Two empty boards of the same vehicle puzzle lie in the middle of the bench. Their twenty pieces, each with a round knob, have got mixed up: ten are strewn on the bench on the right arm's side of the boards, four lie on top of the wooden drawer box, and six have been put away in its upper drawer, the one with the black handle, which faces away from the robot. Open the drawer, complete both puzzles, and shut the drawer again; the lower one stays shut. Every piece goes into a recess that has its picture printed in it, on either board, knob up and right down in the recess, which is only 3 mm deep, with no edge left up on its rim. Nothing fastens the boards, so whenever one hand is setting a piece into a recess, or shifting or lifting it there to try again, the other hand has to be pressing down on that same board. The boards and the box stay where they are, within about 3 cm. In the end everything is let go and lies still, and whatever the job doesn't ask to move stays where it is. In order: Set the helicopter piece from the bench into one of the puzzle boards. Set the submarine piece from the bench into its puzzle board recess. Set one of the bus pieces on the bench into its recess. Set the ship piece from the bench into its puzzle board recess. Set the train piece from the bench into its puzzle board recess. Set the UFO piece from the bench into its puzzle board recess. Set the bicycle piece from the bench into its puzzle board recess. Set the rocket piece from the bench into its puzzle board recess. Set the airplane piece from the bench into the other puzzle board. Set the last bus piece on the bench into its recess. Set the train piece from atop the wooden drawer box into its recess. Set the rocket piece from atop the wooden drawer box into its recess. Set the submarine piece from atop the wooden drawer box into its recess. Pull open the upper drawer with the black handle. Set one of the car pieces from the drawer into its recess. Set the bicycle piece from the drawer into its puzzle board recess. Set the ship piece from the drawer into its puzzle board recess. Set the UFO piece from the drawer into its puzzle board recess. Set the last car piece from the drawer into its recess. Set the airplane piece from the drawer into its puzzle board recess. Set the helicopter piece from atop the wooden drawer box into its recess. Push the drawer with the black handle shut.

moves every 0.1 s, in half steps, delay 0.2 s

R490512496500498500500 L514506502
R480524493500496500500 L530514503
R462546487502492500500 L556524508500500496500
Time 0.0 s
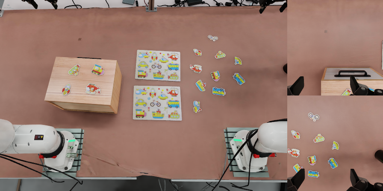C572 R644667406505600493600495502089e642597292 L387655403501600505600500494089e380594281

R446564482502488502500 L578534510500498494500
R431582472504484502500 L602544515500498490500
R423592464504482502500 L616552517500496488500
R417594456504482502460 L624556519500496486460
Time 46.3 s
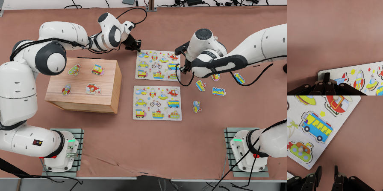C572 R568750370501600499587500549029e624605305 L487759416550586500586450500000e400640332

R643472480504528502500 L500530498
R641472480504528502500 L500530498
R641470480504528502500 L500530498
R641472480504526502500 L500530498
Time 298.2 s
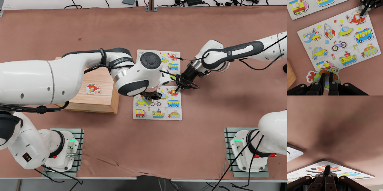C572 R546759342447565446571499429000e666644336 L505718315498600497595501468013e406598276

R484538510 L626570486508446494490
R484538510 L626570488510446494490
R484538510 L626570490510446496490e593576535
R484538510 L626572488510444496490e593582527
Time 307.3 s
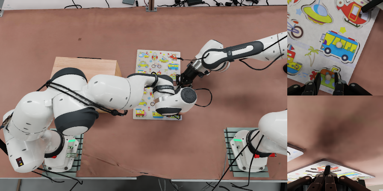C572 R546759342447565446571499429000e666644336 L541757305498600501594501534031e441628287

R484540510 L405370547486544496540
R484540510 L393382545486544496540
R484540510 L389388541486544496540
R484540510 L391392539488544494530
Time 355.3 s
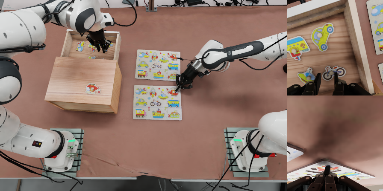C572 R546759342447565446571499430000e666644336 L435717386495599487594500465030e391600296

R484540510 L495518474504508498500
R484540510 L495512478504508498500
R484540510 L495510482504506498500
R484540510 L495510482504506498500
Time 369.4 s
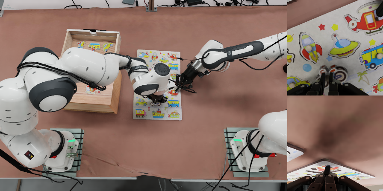C572 R546759342447565446571499430000e666644336 L512757323496599489592499462012e424619301

R484542510 L498494502
R484542510 L496494502
R484542510 L496494500
R484542510 L496494500
R484542510 L496494500
R484540510 L496494500
R484540510 L496494500
R484540510 L498498500
R484540510 L498502500502498502490
R484540510 L498506500
R484540510 L498508500
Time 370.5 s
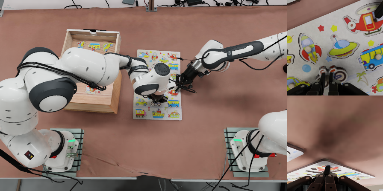C572 R546759342447565446571499430000e666644336 L512757323496599489593499462012e424619301

R484540510 L500508500
R484540510 L500508500
R484540510 L500508500
R484540510 L500510500
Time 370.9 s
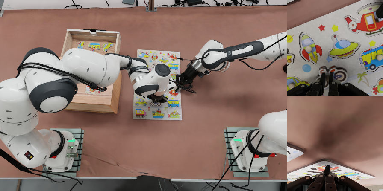C572 R546759342447565446571499430000e666644336 L512757323496599490593500463012e425619301

R484540510 L500510500
R484540510 L500510500
R484540510 L500512500
R484540510 L500512498
R484540510 L502512498
R484540510 L502512498
R484540510 L502514498
R484540510 L502514498
R484540510 L502516498
R484540510 L502516496
R484540510 L502518496
R484540510 L502518496
R484540510 L502518496
R484540510 L502518498
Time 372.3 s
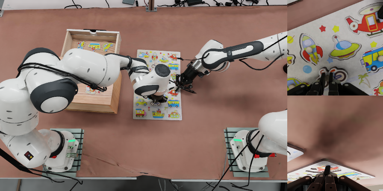C572 R546759342447565446571499430000e666644336 L512758323495599490593501463012e425619301

R484540510 L502516498
R484540510 L502512498
R484540510 L502510498
R484540510 L502506500
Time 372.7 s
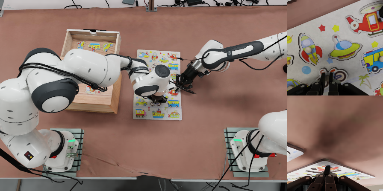C572 R546759342447565446571499430000e666644336 L512759323495599490593501463012e425620301

R484540510 L502506500
R484540510 L502506500
R484540510 L502506500
R484540510 L502506500
R484540510 L502506500
R484540510 L502504500
R484540510 L502504500
R484540510
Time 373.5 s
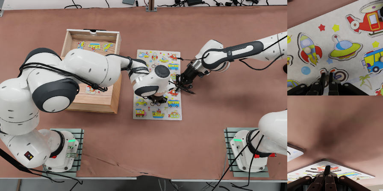C572 R546759342447565446571499430000e666644336 L512760323495599490593500462012e426620301

R484540510
R484540510
R484540510 L502502500498500500518
R484540510 L502502500498500500518
R484540510 L502502500498500500518
R484540510 L502502500498500500507
R484540510
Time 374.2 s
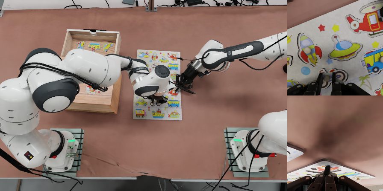C572 R546759342447565446571499430000e666644336 L512760323496599490593500463026e426620301

R484540510
R484540510
R484540510
R484540510
R484540510
R484542510
R484542510
R484542510
R484542510 L498484498
R484542510 L498464498500498500500
R484542510 L492432502500492500500
R484542510 L486400504500486500500
R484542510 L470364513502478500500
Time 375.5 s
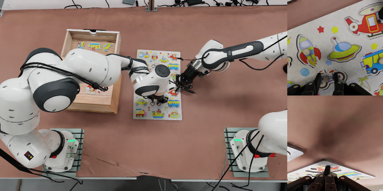C572 R546759342447565446571499430000e666644336 L513759324496599490593500463030e425620301

R484542510 L453338519502474500500
R484542510 L454366511504480502500
R484542510 L438366512504478502500
R484542510 L428372512502476502500
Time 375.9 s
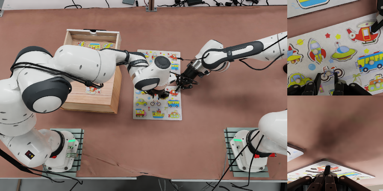C572 R546759342447565446571499430000e666644336 L512743329498599490596499473030e420614298

R484542510 L419364518502472500500
R484540510 L411354526502470500500
R484540510 L409348527504470500500
R484540510 L407348525504470500500
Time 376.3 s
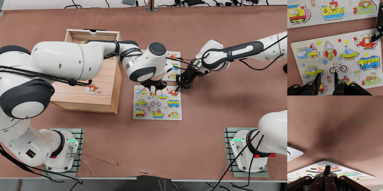C572 R546759342447565446571499430000e666644336 L506727335499600491599500484030e412606292

R484540510 L401360529504470500500
R484540510 L395374535504468500500
R484540510 L395406539504470500500
R484540510 L397434539502474500500
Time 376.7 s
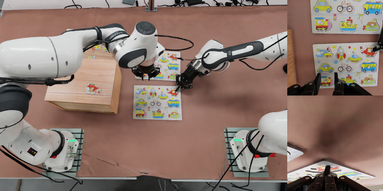C572 R546759342447565446571499430000e666644336 L495708344500600493600500498030e403599285

R484540510 L403456533502476498500
R484540510 L407472531500478498500
R484540510 L409478531500478498500
R484540510 L411480532500480498500
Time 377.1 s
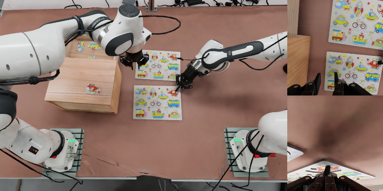C572 R546759342447565446571499430000e666644336 L482701355500600495599501511030e398597282

R484540510 L434480514500486496500
R484540510 L436478514502486496500
R484540510 L432476516502486496500
R484540510 L423476526502484496500
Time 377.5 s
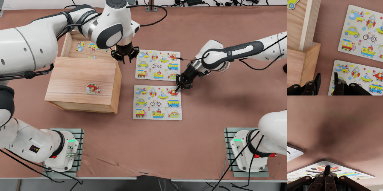C572 R546759342447565446571499430000e666644336 L472702363499600495598502520030e395596282

R484540510 L436476516502488496500
R484538510 L433478518504486496500
R484538510 L431478520504486496500
R484538510 L423478530504484496500
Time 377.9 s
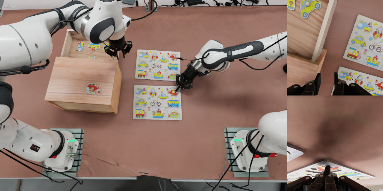C572 R546759342447565446571499430000e666644336 L464701369499600495596502527030e394596283

R484538510 L439478518504488496500
R484538510 L437478522504488496500
R484538510 L437478526506488496500
R484538510 L429478536506486496500
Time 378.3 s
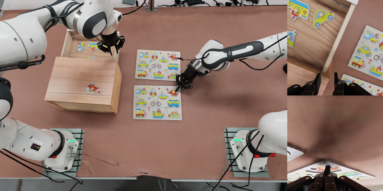C572 R546759342447565446571499430000e666644336 L454701376499600495594503535030e392596284

R484538510 L443478524506490496500
R484538510 L439478530504490496500
R484538510 L439478534506490498500
R484538510 L431478544506488498500
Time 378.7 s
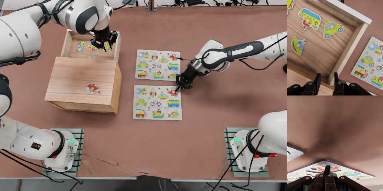C572 R546759342447565446571499430000e666644336 L445701382500600496590502543030e390596285

R484538510 L449478535504492498500
R484538510 L447480541504490498500
R484538510 L445482546504490498500
R484538510 L434484556504488500500
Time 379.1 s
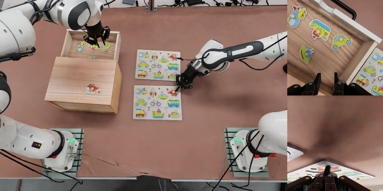C572 R546759342447565446571499430000e666644336 L436700388500600497587501549030e389596286

R484538510 L451486545504492500500
R484538510 L449498547504490500500
R484538510 L449508549504488500500
R484538510 L442514554504486500500
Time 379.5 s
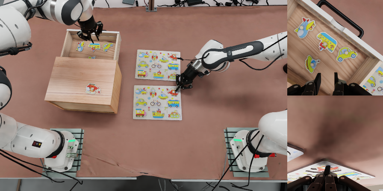C572 R546759342447565446571499430000e666644336 L427701395500600498583501555030e388597289

R484538510 L449536551504488500500
R484538510 L459554541504492500500
R484538510 L473564531
R484538510 L485548520
